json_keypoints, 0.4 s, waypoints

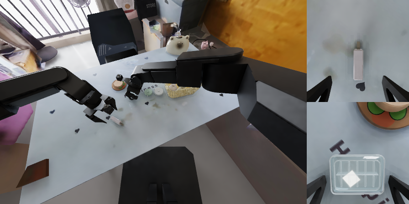R 565 153 16, 8 33 -94, 97 -25 -1, 90. L 395 239 74, -17 -30 -94, -87 49 0, 72. Base. Camera 217 24 502, 50 2 -87, -1 -100 -2
{"right": {"points": [555.9, 113.7, 128.6, 512.0, 166.9, 16.0, 618.5, 139.9, 15.4]}, "left": {"points": [414.8, 274.9, 187.2, 354.6, 262.0, 74.5, 434.6, 216.7, 74.4]}, "base": [0.0, 0.0, 0.000]}

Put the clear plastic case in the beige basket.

{"right": {"points": [556.4, 115.5, 128.5, 513.3, 168.6, 16.3, 617.2, 142.1, 15.1]}, "left": {"points": [415.3, 274.3, 187.8, 355.6, 260.7, 75.2, 434.5, 217.1, 74.7]}}
